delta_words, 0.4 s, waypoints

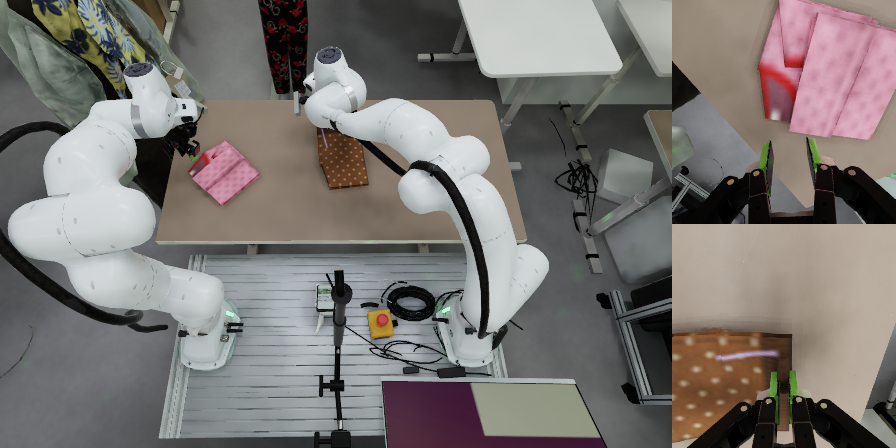R -14 1072 903, -2 99 14, -10 -14 99, 12. L -470 1010 725, 0 100 1, 89 0 -45, 39. Camera 1129, 1 90 43, 100 -1 0

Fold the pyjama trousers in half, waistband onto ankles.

R left 2 down 17 away 4 tipaway 0 close 12 L right 0 tipaway 0 open 1
